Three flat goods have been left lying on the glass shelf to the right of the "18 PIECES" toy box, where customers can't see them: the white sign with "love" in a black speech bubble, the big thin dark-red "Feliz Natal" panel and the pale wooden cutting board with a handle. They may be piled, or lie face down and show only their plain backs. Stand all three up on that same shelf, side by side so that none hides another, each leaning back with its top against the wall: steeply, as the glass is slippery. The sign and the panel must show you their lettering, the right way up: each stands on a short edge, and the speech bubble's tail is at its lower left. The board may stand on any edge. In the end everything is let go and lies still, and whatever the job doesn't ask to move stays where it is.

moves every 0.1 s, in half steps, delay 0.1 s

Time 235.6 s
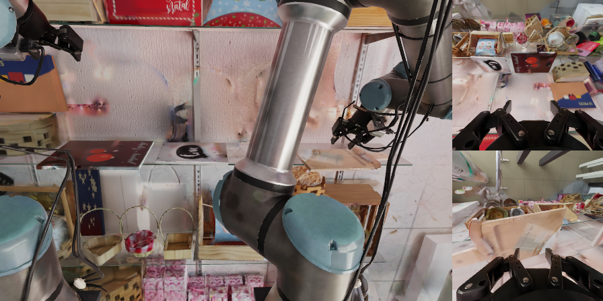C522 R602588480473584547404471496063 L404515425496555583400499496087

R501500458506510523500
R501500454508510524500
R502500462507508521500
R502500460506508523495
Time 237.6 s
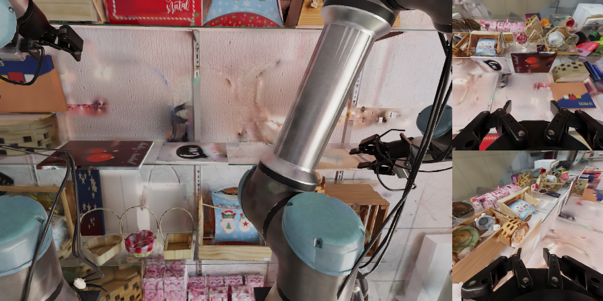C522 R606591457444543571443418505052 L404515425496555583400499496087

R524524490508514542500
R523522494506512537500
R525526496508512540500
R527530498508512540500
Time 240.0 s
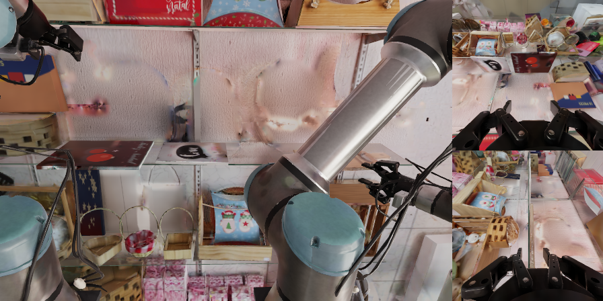C522 R615603460445501583499400500052 L404515425496555583400499496087

R495504507
R495504507
R495504507
R495504507500500502500
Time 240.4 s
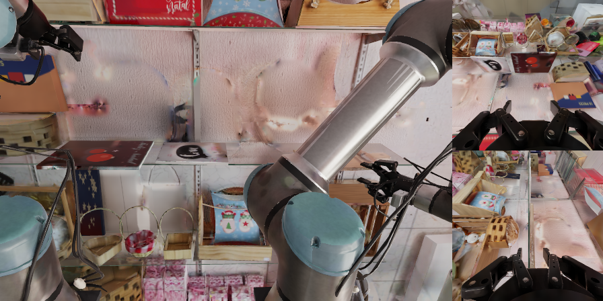C522 R614603461445501583499400500052 L404515425496555583400499496087

R495502507
R495502507
R495502507
R495502507
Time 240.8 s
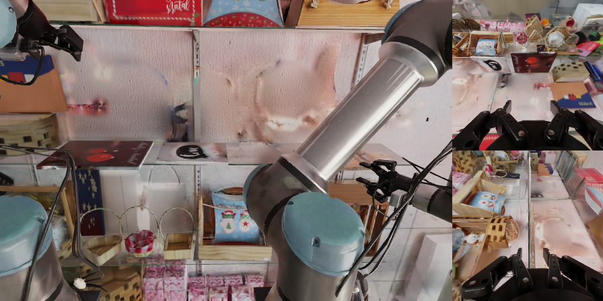C522 R614603462445501583499400500052 L404515425496555583400499496087

R497502506
R497502504
R497502504
R500502502
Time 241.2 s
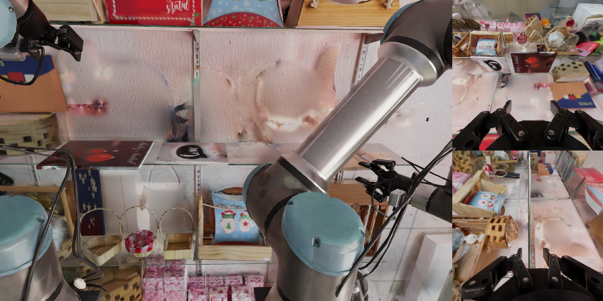C522 R613603463445501583499400501052 L404515425496555583400499496087

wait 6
R492500511502500502495
R487500520502500502495
R484500526502500502495
R479500531500500502490
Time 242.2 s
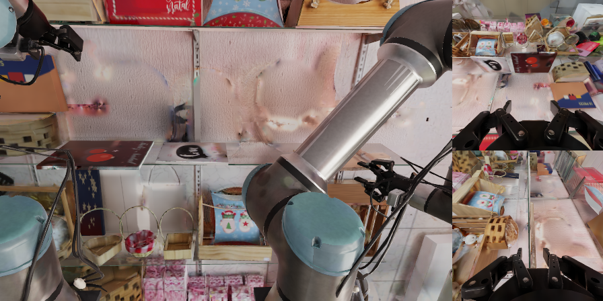C522 R613603464445500583500400500050 L404515425496555583400499496087

R479500533500500500495
R479500533
R479500533500500500492
R479498531
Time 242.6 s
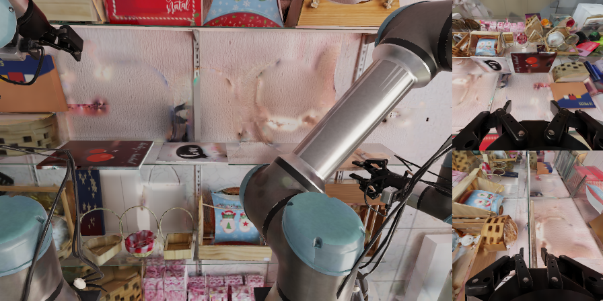C522 R610603468445500583500400500043 L404515425496555583400499496087

R481498529
R483498528
R489500520500500502460
R492500513500500502461
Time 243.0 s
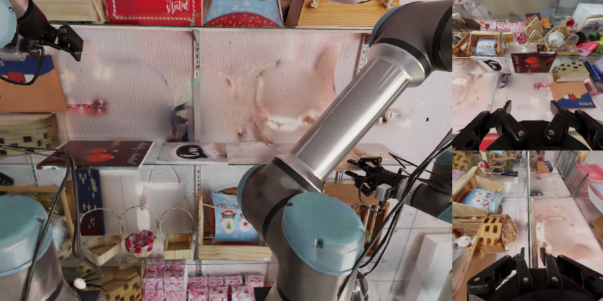C522 R608603471445500583501400500039 L404515425496555583400499496087

R495500507500500500461
R497500504500500500461
R500500502500500500473
R500500500500500500484
